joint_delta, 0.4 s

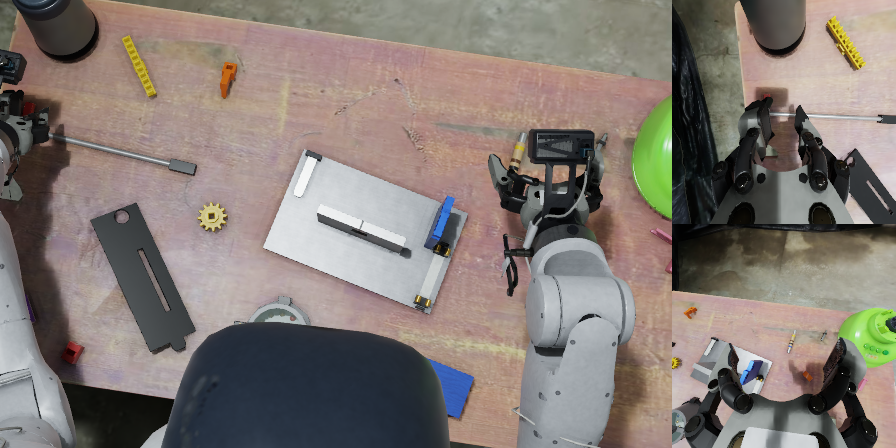R joints -88 -80 92 -127 -77 -2 63, 465 -235 270, 83 13 -55, 14 -99 -2, 121. L joints 74 -74 -115 -79 80 -30 -55, 468 486 96, 58 3 -81, -4 -100 -6, 28. Camera 181 -15 1303, 15 2 -99, 15 -99 0

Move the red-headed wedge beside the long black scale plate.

L462523517593535515538499
